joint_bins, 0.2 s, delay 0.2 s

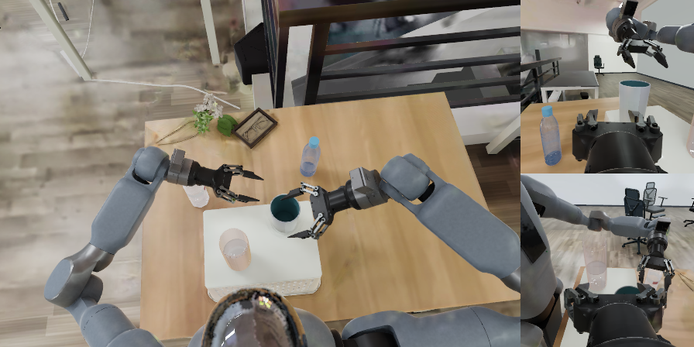R joints -88 -12 64 121 73 -17 -58, 312 -91 368, -3 83 -56, 100 4 0, 94. L joints 7 -50 22 -84 -49 11 75, 428 -36 286, -28 -94 -20, -96 28 0, 62. Camera 37 -15 1250, 41 -3 -91, -11 -99 -2

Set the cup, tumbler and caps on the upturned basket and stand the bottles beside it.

121 125 125 113 124 140 121 231 123 122 131 136 131 127 127 150
